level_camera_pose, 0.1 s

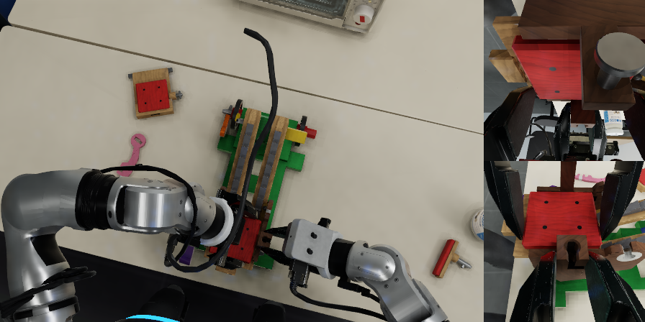R 39 683 62, -83 50 24, 28 0 96, 20. L 6 687 66, 48 87 -14, 27 1 96, 66. Camera 808, 0 97 26, 100 0 0
R510671265417550524528500596020 L502672266548587486527501596066

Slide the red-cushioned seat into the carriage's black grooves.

R509672263415549519524504597000 L502671271549587491524497597025
